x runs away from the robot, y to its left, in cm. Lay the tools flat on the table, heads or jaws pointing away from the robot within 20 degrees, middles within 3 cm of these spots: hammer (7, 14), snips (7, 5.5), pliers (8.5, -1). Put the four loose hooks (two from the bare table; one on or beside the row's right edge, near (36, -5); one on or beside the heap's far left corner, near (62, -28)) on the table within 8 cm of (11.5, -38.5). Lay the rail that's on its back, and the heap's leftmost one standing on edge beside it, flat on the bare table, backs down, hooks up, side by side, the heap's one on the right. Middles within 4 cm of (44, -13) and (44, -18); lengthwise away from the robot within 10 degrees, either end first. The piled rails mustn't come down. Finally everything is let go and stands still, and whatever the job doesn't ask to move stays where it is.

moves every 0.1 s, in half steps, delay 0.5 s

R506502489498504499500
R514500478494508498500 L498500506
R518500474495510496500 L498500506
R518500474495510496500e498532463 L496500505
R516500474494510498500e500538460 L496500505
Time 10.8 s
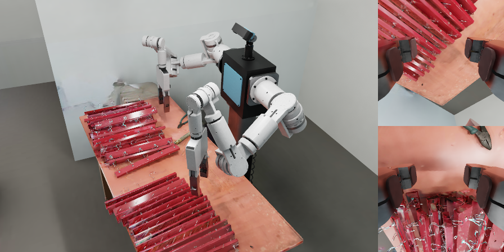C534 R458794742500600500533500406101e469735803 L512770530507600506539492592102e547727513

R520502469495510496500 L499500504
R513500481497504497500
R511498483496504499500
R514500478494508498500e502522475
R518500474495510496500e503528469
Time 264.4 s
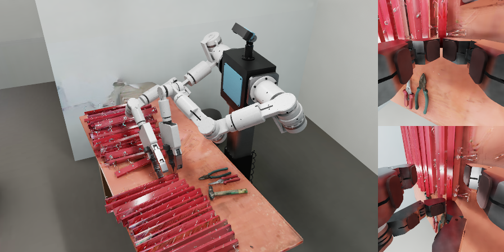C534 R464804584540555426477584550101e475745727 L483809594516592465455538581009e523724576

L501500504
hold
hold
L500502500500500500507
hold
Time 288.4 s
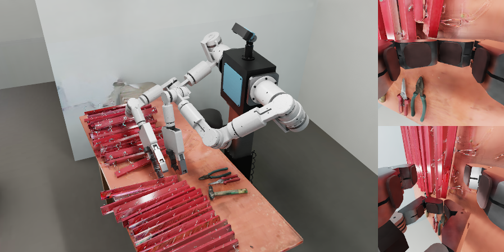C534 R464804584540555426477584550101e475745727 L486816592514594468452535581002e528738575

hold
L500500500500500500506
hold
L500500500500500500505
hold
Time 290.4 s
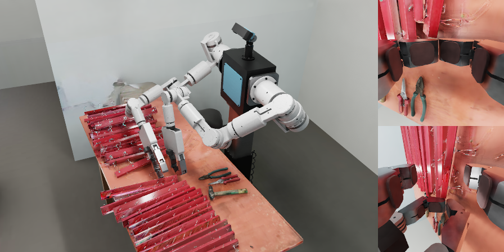C534 R464804584540555426477584550101e475745727 L486816592514594468452535581003e528738575

L500500500500500500506
hold
hold
L500500500500500500506
hold
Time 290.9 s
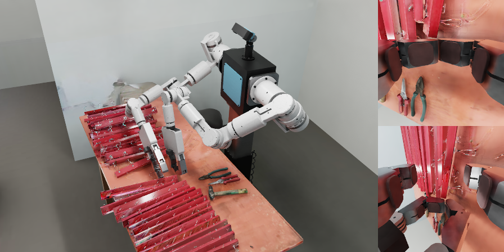C534 R464804584540555426477584550101e475745727 L486816592514594468452535581004e528738575

L500500500500500500506
hold
L500500500500500500506
hold
L500500500500500500506
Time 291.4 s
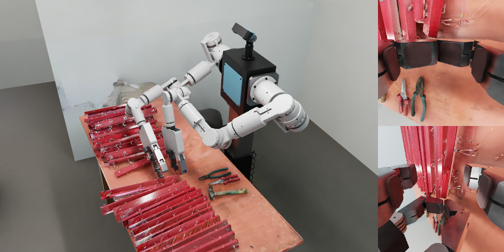C534 R464804584540555426477584550101e475745727 L486816592514594468452535581002e528738575

hold
L500500500500500500506
hold
L500500500500500500506
hold
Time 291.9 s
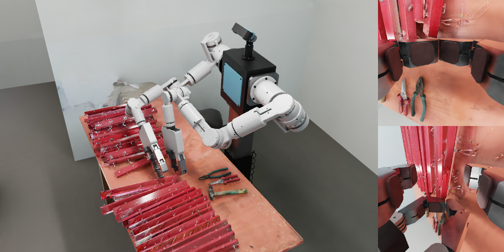C534 R464804584540555426477584550101e475745727 L486816592514594468452535581003e528738575

L500500500500500500506
L500500500500500500505
hold
L500500500500500500506
L500500500500500500506
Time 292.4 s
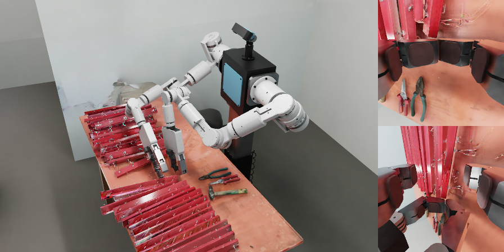C534 R464804584540555426477584550101e475745727 L486816592514594468452535581004e528738575

L501488503502502501508
R502502501501498498500 L502478507504502501508
L501474509506500502500
L502472505505500504510
L504472501505500504509
L504472501506502502500
L504472501506502502505
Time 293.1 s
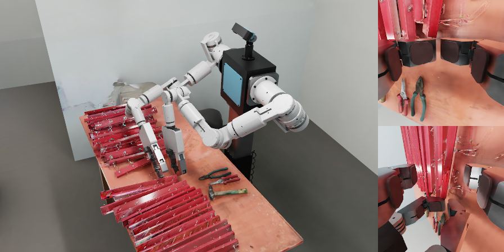C534 R464804585540555426477584550101e475745727 L485815593513594469452534581006e528738575

L504472501
L504472501503500503500e495484479
R501500496 L504474495505500504513e495488466
R504500495 L506476483505500504512
R505498493 L508480484507500505500
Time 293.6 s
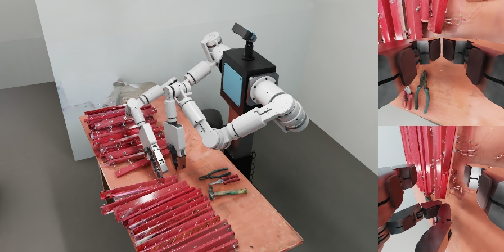C534 R464805584540555426477584550101e475744726 L486807593511596473453529583015e528738572

R505500493 L508480484508502503500
R505500491 L508478484506502502500e500494464
R505500493 L509478482505500504500e500490460
R502500494 L506480483
R502500494 L509488482504500501509
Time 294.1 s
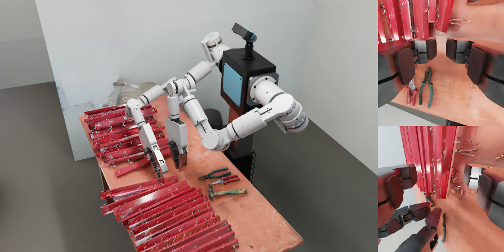C534 R465804584540555427477584550101e475744725 L488800592508597478452524585027e527736567

R505500493 L510492478506502502513
R505500493 L509492474505500504500e509498452
R505500493 L511492474505500504507e508494450
R503500492 L511490470
R503500492e497496503 L510492472504500501506
